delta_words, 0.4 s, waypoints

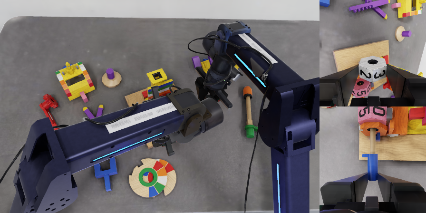R 149 634 383, -18 96 -22, -43 13 89, 17. L -13 575 300, -37 77 52, -25 -62 74, 46. Camera 700, 2 86 51, 100 -2 0

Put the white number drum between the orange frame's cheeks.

R right 0 close 17 L right 32 up 8 away 8 tipaway 15 cw 1 tipleft 2 close 46
